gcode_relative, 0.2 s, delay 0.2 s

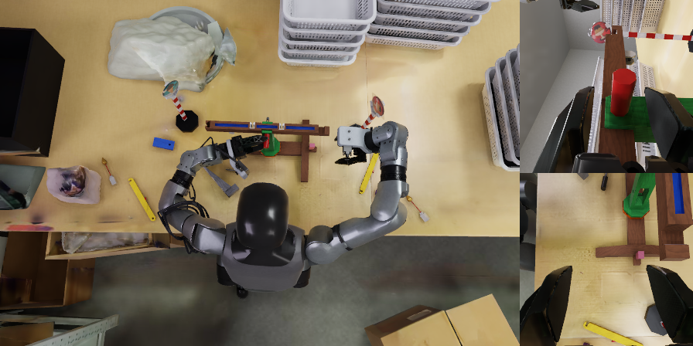R 269 -175 277, -7 61 -79, 100 5 -5, 59. L 291 27 225, 33 -94 6, 0 -7 -100, 39. Camera -48 9 1340, 21 2 -98, 10 -100 0

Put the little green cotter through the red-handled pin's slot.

T1 G91 G1 X-13.1 Y-21.2 Z-13.2 A-0.5 B-1.0 C-7.3 S59.9
T2 G91 G1 X0.0 Y0.0 Z0.0 A0.0 B0.0 C0.0 S40.5
